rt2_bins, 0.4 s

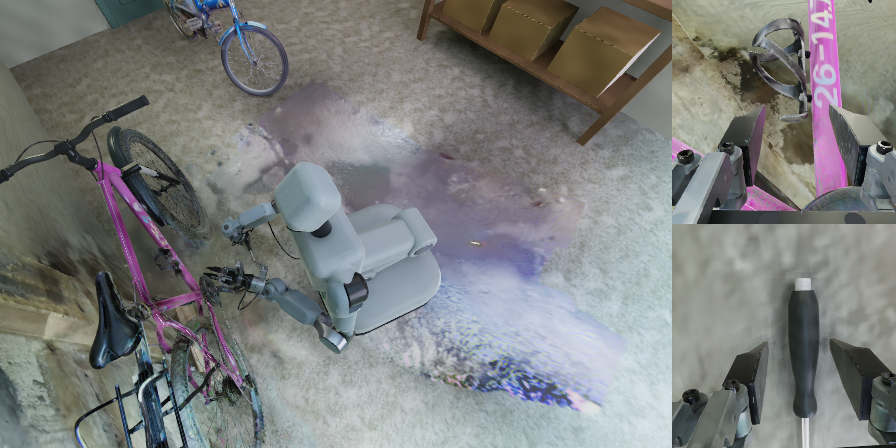R 313 -467 29, -5 -18 -98, -100 -7 7, 42. L 459 -183 442, 78 -53 34, -25 -75 -61, 42. Camera 146 437 1700, -20 -42 -89, -91 42 0

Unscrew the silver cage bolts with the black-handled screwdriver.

0 127 126 121 128 128 128 150 128 128 128 128 128 128 150
